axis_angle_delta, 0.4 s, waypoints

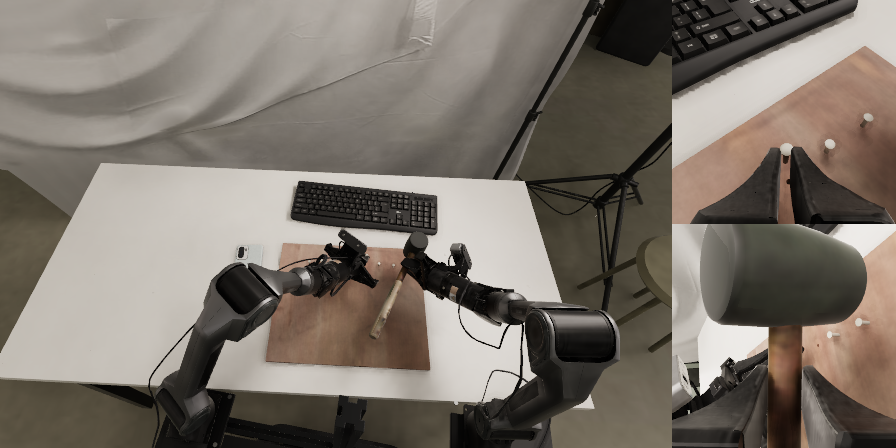R 337 -153 123, 62 63 -47, -18 -46 -87, 19. L 393 -46 48, 61 -51 -61, -64 -77 1, 6. Camera -104 15 946, 56 2 -83, 5 -100 1

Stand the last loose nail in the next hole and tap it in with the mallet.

right gripper: 0.0
left position: -0.6 0.2 -0.8; rotation: 0.10 -0.85 -0.52 0.9; gripper: 0.0
